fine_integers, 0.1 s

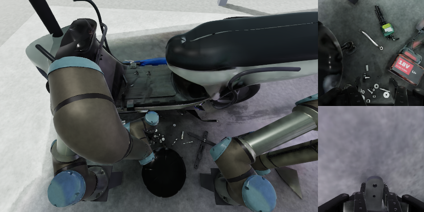R 245 -483 38, -8 41 -91, -88 40 25, 32. L 282 96 219, -8 15 -99, 83 56 2, 54. Camera 73 2 1131, 45 2 -89, 2 -100 -1
24537,-48269,3833,-15365,24988,5957,3177,28244,9622,21898,-14111,-26441,-1399,5380

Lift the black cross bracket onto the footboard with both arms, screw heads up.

24101,-47749,3832,-15493,24930,5965,25,28245,9616,21908,-14115,-26448,-1397,5400
